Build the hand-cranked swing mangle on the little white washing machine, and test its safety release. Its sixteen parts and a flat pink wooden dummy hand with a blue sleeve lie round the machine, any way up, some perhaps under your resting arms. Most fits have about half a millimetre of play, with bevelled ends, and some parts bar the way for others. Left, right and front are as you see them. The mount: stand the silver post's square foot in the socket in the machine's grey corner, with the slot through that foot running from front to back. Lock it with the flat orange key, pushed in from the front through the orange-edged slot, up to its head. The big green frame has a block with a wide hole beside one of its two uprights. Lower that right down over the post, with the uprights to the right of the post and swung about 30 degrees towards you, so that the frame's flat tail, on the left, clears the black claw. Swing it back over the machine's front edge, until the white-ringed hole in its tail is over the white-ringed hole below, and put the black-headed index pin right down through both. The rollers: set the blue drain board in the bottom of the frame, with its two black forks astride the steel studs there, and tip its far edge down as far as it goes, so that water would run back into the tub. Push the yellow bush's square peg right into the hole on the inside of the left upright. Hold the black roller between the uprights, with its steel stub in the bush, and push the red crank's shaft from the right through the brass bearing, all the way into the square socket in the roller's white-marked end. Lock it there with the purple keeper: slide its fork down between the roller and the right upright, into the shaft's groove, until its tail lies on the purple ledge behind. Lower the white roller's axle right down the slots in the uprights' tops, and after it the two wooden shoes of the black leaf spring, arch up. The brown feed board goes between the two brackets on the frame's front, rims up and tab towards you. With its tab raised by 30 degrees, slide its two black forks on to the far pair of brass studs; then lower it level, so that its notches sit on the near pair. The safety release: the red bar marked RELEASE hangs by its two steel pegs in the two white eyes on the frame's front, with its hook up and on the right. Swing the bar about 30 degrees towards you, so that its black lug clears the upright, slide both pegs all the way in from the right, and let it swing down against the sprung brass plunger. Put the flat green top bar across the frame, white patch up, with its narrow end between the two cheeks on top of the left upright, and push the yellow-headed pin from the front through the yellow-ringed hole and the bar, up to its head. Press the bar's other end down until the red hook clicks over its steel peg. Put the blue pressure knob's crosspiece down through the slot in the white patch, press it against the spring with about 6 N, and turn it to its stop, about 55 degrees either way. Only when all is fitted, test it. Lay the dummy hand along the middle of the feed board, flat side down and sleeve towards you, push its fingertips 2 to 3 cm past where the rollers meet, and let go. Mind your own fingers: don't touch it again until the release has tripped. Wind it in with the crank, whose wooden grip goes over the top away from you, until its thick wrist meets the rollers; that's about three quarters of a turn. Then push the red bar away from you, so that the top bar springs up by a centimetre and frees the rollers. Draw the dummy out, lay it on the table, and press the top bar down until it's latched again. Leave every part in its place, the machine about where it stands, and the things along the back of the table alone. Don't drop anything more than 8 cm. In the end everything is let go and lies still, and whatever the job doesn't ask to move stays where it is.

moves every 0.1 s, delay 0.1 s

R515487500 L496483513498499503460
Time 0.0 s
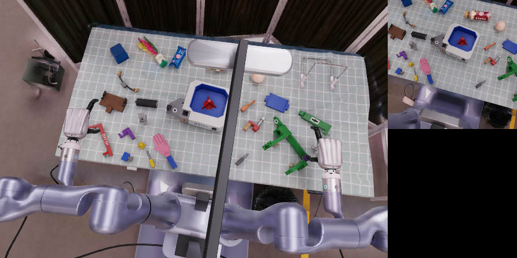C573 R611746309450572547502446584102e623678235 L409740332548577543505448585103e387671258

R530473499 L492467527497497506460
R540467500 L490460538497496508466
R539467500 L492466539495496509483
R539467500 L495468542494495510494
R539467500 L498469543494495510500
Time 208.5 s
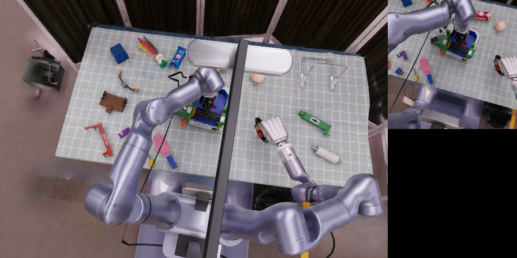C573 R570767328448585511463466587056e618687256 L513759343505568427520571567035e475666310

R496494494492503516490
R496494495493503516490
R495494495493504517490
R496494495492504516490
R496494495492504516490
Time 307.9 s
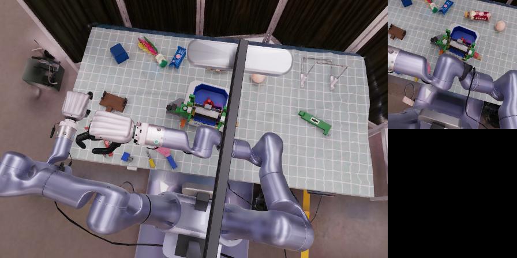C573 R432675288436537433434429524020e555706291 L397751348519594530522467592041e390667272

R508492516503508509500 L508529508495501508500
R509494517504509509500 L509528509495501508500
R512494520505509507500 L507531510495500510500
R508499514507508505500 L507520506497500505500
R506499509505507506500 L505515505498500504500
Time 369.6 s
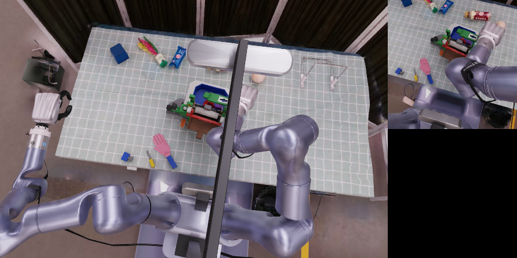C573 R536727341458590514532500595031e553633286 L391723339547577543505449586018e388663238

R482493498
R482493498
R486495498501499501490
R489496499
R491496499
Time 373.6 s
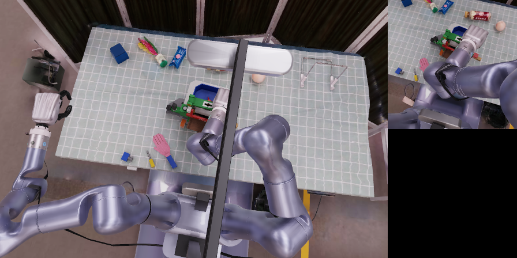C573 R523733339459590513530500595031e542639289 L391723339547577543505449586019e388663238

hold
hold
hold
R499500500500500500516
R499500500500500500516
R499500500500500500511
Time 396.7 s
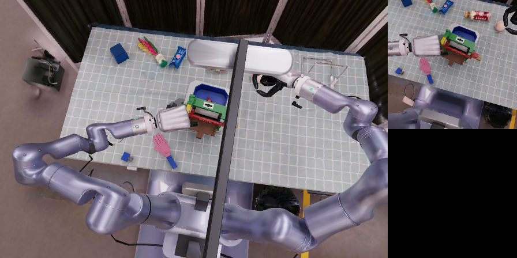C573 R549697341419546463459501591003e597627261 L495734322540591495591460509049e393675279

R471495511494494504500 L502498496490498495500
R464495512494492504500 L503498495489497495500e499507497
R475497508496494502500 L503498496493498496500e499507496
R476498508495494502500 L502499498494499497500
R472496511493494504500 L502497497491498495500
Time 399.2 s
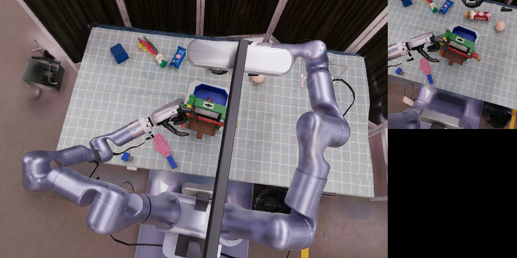C573 R514692354427520434436515575003e576646292 L498719317582504444554466577050e393685276

L496489505484497489500
L495489505484496488500
L495490506485496488500
L495490506485497488500
L493490508485497488500
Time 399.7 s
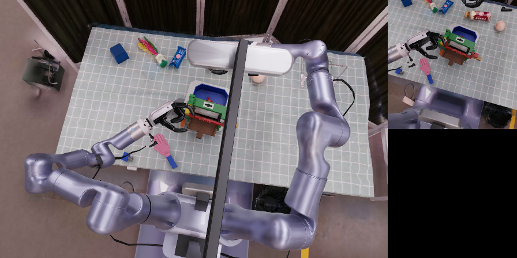C573 R514692354427520434436515575003e576646292 L496714319583471452544480588050e394688275

L492491508485497488500
L491493508485497487500e500511491
L491493509485497487500e500511490
L490494509486497488500
L489493510486497487500
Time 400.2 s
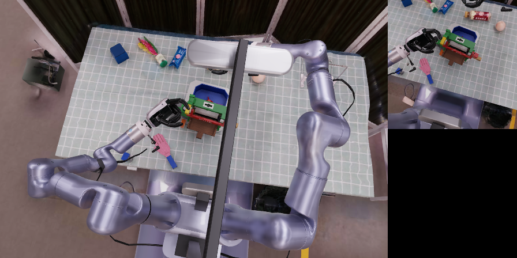C573 R514692354427520434436515575003e576646292 L492710324574441468537497593050e394692272

L488495509486496487500
L487496509486496487500
L487497509486497486500
L486497510487497486500
L485499510487496486500
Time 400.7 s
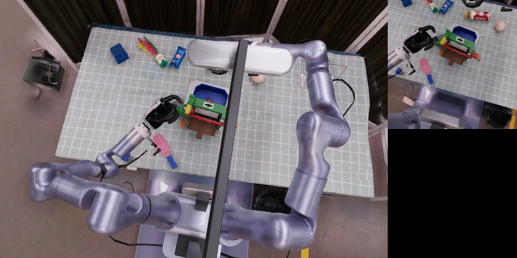C573 R514692354427520434436515575003e576646292 L486707329558419490533513593050e394695270

L484500510487496486500
L484502509487497485500
L484502508488497485500e502511488
L483504508488496486500e502511487
L482504508488496486500
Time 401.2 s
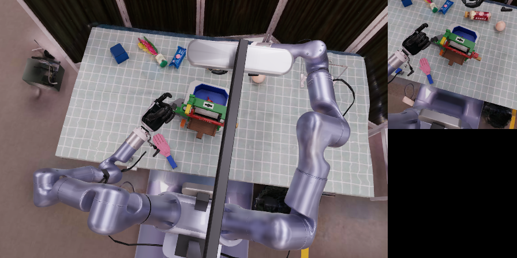C573 R514692354427520434436515575003e576646292 L477708333534407514533526591050e395699266

L483505507489497486500
L486505505491497488500
L488505504493497490500
L493503502496498494500
L495503502497499496500
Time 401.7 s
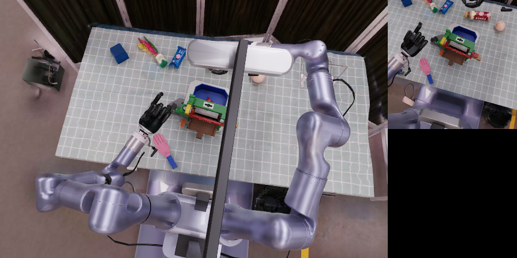C573 R514692354427520434436515575003e576646292 L470710336514406531536534587050e396702263

L494503502496499495500
L493503502496498495500
L493503501497498495500
L494503501497499495500
L494503501496499495500
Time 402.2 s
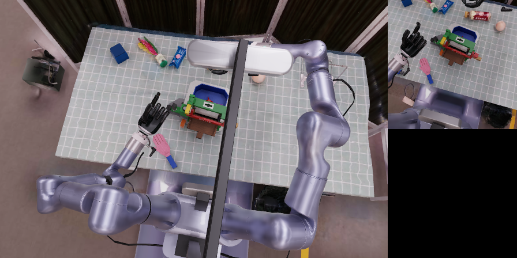C573 R514692354427520434436515575003e576646292 L467711337505407537537536586050e396703262

L496502501498499497500e501503493
L498501500e501503494
hold
hold
hold
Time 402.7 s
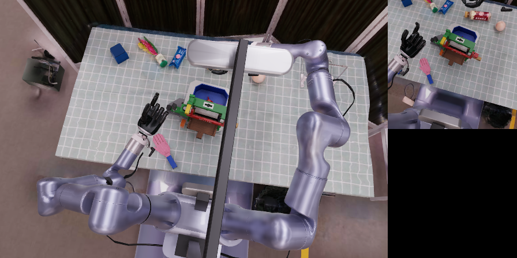C573 R514692354427520434436515575003e576646292 L466712337502408539538537585050e396703260

L492505502495498493500
L484510504490496486500
L481513503489496484500
L481514502490496484500
L481516501490495484500
L481517500490495484500
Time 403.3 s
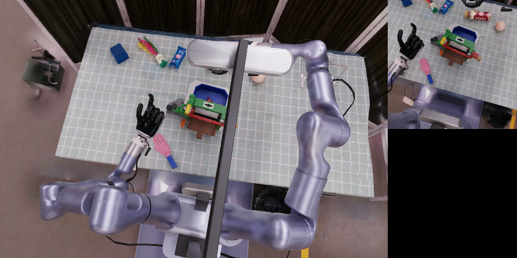C573 R514692354427520434436515575003e576646292 L458718339477418553543540581050e397706257

L481518498490496484500
L481519497491496483500
L482520497491495483500e506509484
L483520496491495484500e506508483
L483521494492495484500
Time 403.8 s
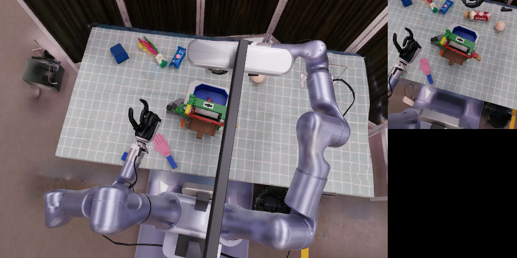C573 R514692354427520434436515575003e576646292 L448727338450440563549540577050e400710252

L484521493492495483500
L485523492492494483500
L486523491492494483500
L487524489492494483500
L486524488493494483500
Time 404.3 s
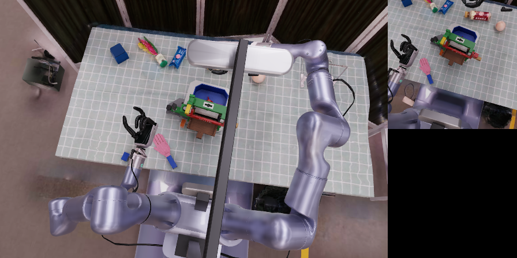C573 R514692354427520434436515575003e576646292 L440739334429469564554534577050e402713246

L488525487493494483500
L489525487493494483500e507505484
L491523487494494484500e508505484
L493519488496495488500
L495515490497496490500
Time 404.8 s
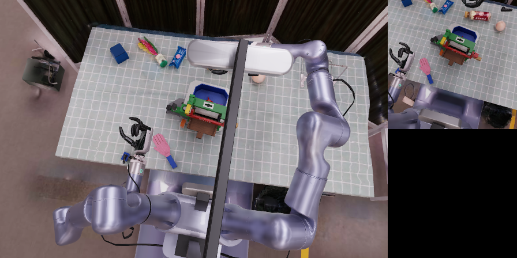C573 R514692354427520434436515575003e576646292 L435751328418500558556526579050e405715240

L497508494498498494500
L498507495499498495500
L497508494498498495500
L498508494498498495500
L498507495499498495500
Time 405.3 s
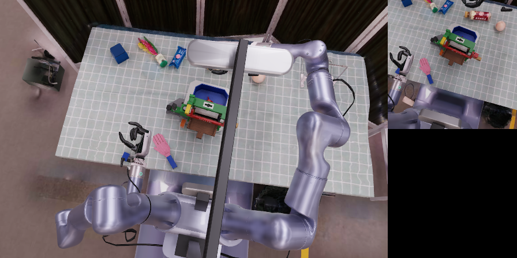C573 R514692354427520434436515575003e576646292 L433756325417512554555523580050e407716238

L498506496499498496500
L498506496498498497500
L498506496498498496500
L499505496499499496500
L500503498
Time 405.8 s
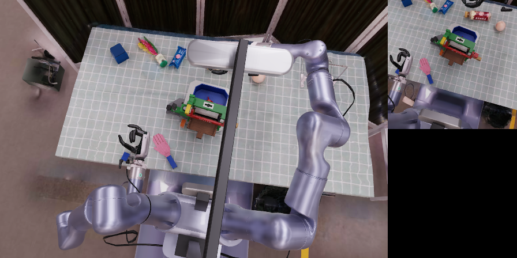C573 R514692354427520434436515575003e576646292 L432759323416519551554520581050e408716237

hold
hold
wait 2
L500510491499497493500
L499520482497494486500
L500524479496493484500
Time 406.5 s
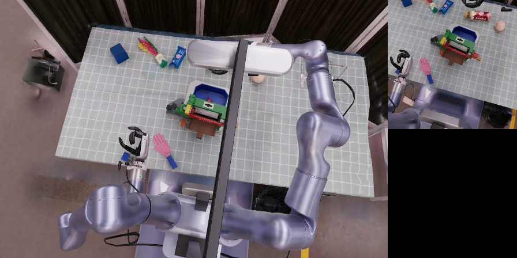C573 R514692354427520434436515575003e576646292 L432763319417530547553516583050e410717235

L499523479497492484500
L499523479497492484500
L499523479497493484500
L498523479496493484500
L498523479496492484500
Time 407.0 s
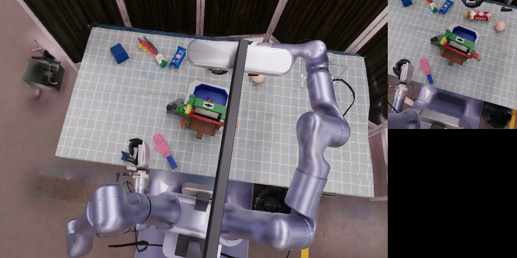C573 R514692354427520434436515575003e576646292 L432774309424555536546506589050e414719231

L498523481497493486500e509501487
L498522485498495489500e508501489
L497515490498496493500
L496512497499498498500
L495512501
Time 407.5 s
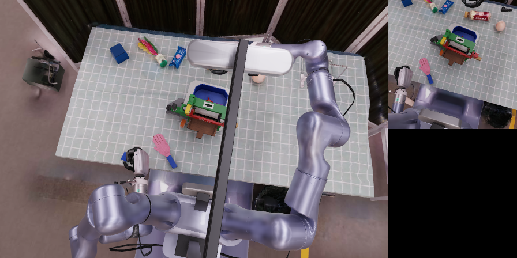C573 R514692354427520434436515575003e576646292 L432784302434571526538501592050e417720227

L495511502
L496509502
L496507501
L497506502
L497506502
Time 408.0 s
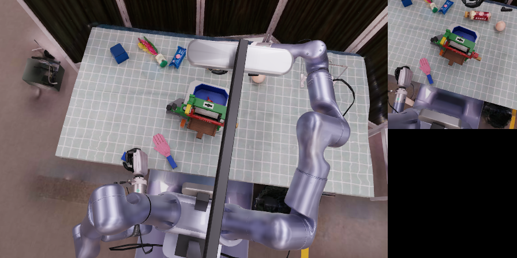C573 R514692354427520434436515575003e576646292 L430789302434571526538501592050e419722228

L497506502
L496505501
L498503501
hold
L499500501500500500461
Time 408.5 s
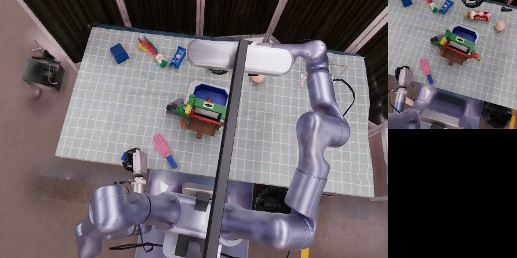C573 R514692354427520434436515575003e576646292 L429792303434570526538501592050e420723229

L499500500500500500461
L499500500500500500483
L499500500500500500486
L499500500500500500486
L499500500500500500486
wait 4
R501500501500500500531 L499485500
R501500501499500500531 L499470500
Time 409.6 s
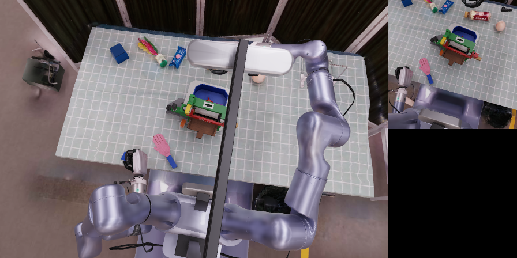C573 R514692354427520434436515575009e576646292 L429791303434571526538501592035e419722229

R500501500499500500516 L499479499
R500503499500500500505 L506481495500503495490
L512474492500507490490
L507481494501506493490
L509484496501507492490
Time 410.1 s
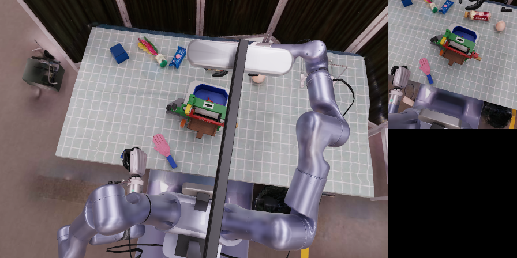C573 R514692354427520434436515575028e576646292 L432777301443576531543496590035e408712227

L517478498501510487490e479477501
L519473500502512485490e476473504
L519475499502512486490
L519475501502512486490
L519474502502512485490
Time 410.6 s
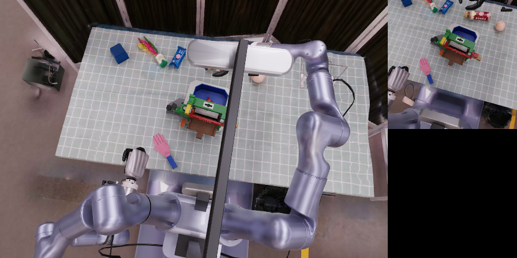C573 R514692354427520434436515575028e576646292 L442766301473587541557480580035e399702231

L519473504503512486490
L520473504503512486490
L520474505502512485490
L520474506502512485490
L520473508503511485490
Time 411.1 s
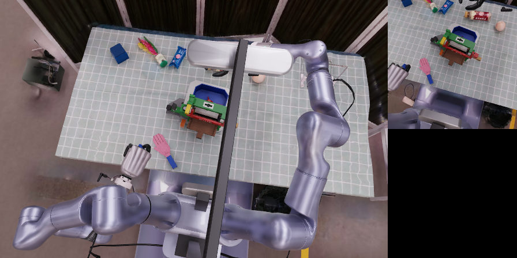C573 R514692354427520434436515575028e576646292 L451754303504588546563462567035e392694241

L520474508503511485490e495491518
L520474509503512486490
L520474511504512486490
L520473512503511485490
L520474512503511485490
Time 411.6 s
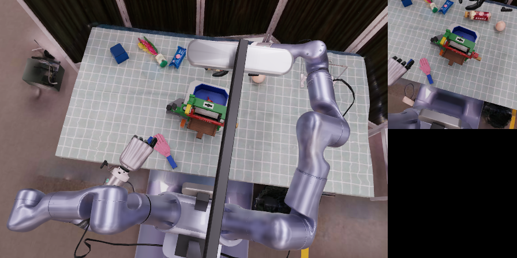C573 R514692354427520434436515575028e576646292 L462741307539580545561441553035e390690252

L521474513503511485490
L522474514503511485490
L522473516503511485490
L521474517503511485490
L512484511503506491490
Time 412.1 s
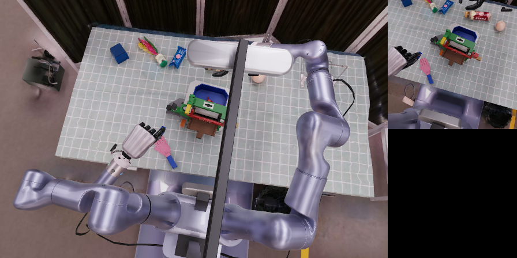C573 R514692354427520434436515575028e576646292 L474726315571562535550422537035e392691266

L513484511503506491490
L518479514502509487490
L513484512502506491490
L513485512502506491490
L518480515502509487490e513512516
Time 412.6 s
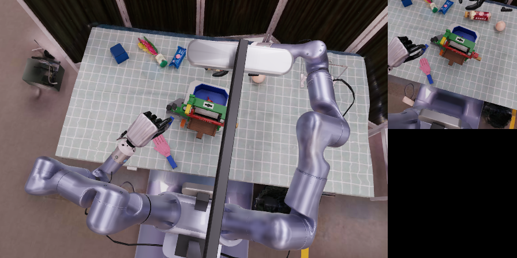C573 R514692354427520434436515575028e576646292 L479719320582549528541414530035e396694275

L514483513502506490490e510510511
L513484513502506490490
L517480517502509487490
L514483514502506491490
L514483514502506491490
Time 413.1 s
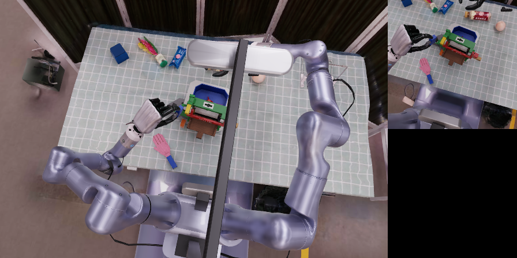C573 R514692354427520434436515576028e576646292 L488710328594530516526406522035e404700284

L518480518501508487490
L515483515502506490490
L514484515502506490490
L515482518502507488490
L515483516502506490490
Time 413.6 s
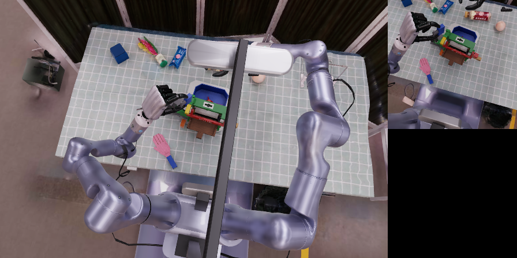C573 R514692354427520434436515576028e576646292 L495702335599513504512402518035e414704291

L512486513501505492490
L509489512501504493490
L508491510501503495490
L506493508501502496490e513508501
L505494507500501496490e511508499
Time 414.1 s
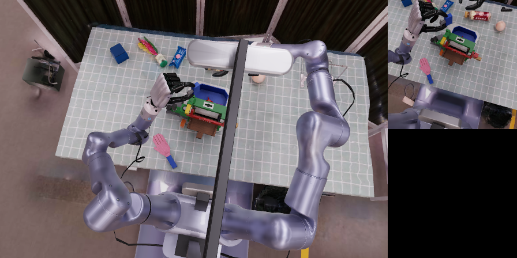C573 R514692354427520434436515576028e576646292 L500696341600501495502401515035e425708297

L505497506500501497490
L504496504500502497490
L503495505500501497490
L504496505500501497490
L503497504
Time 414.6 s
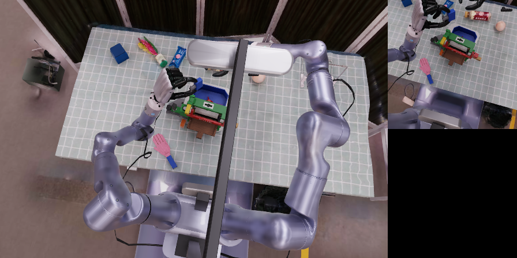C573 R514692354427520434436515576028e576646292 L502694344600496492497401515035e430710297

L502498502
hold
hold
hold
R493502494
R487504488499500501500
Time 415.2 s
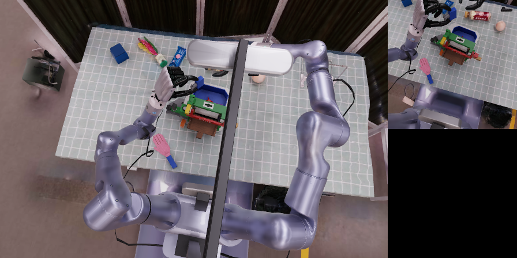C573 R514692353427520435436515576028e576645292 L503694345600495492496401515035e432711298

R487502488
R490501492
R491501493
R491501493
R493501494
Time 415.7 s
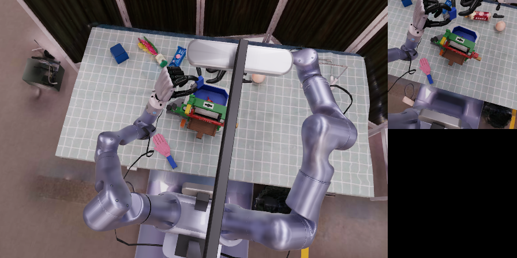C573 R509694349427519434436515575028e577641289 L503694345600495492496401515035e432711298

R496500496
R496500496
R495500496
R493500495
R495500496
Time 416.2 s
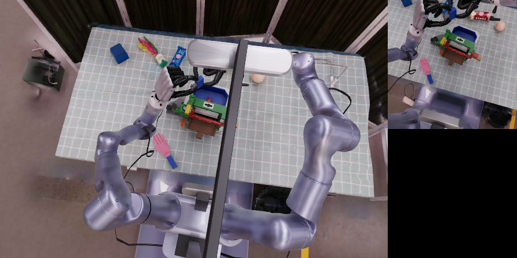C573 R506695346427519434436515575028e577639288 L503694345600495492496401515035e432711298

R497500498
hold
R499499500500500501468
R499500500500500501468
R500501500500500500491
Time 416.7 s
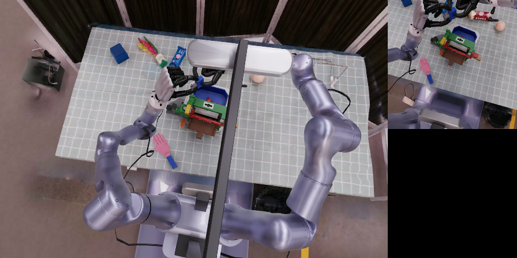C573 R505695346427518434436514575014e577638288 L503694345599495492496401515035e432711298

R500500500500500500491
R500500500500500500491
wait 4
L499500500501500500518
L499500500501500500518
L500500500500500500512
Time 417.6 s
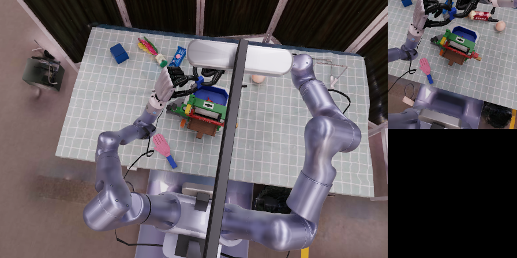C573 R505695346427518434436514575014e577638288 L503694345600495492496401515037e432711298

hold
hold
hold
L494500500
L488501501
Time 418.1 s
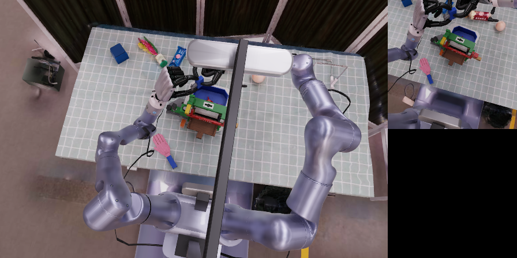C573 R505695346427518434436514575014e577638288 L502694345599494492496401515039e432711298

L484501502
L485501501
L487500501
L489500501
L491500501
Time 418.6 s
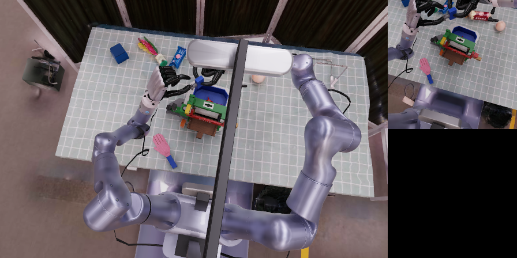C573 R505695346427518434436514575014e577638288 L496694345599494491496401515039e430711297

L492500500
L492500500
L492500501
L494500501e495503495
L496500500e496503495
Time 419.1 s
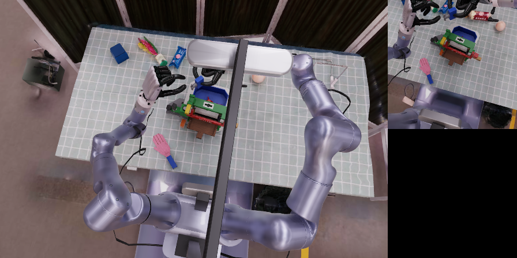C573 R505695346427518434436514575014e577638288 L492694346599494492496401515040e428711296

hold
hold
hold
L497508495498498508500
L492516491497496516500
L487521489497496519500
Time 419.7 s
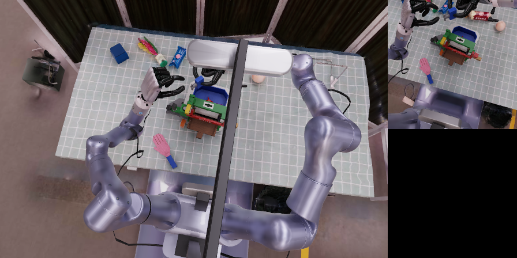C573 R505695346427518434436514575014e577638288 L491696345600501494502401516040e422709294

L489523488497497519500
L489525487497497519500
L488526487497496519500
L487526486497496519500
L486527485496496519500
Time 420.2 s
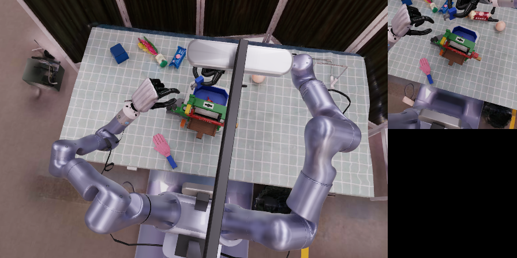C573 R505695346427518434436514575014e577638287 L485708338594534501533408522040e403696286

R485498503507503499491 L485528484496496519500
R471495505515506497491 L485528483497496519500
R466489509516507497491 L484528483497496519500e482474478
R470490515515508496491 L483529483496496519500e485475478
R483495511510506498491 L489518490498498512500
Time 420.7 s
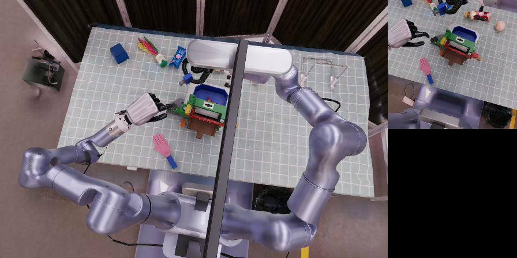C573 R495693349423534445442502582014e577633284 L478722330577563504559426531040e393682277

R484495509509506498491 L489518489498498511500
R483495516511509496491 L486524486498497515500
R484495511508507497491 L487520488497497512500
R486498509507507497491 L487519489498497511500
R487499514509509494491 L484524486498497514500
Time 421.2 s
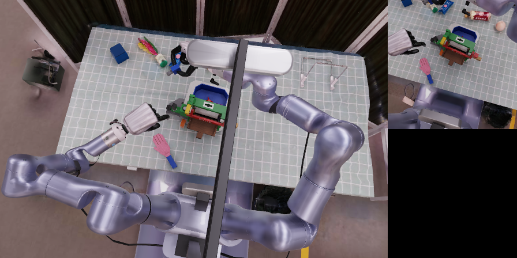C573 R487690355420547462452489587014e577635285 L472732324562579505572441536040e390674271

R487498510507507496491 L486522487497498512500
R490500509507507495491 L487521487497498512500
R490502510508509493491 L484525486498497514500
R491501508507508493491 L485522487498497512500
R492503505506508493491 L485522487497497512500
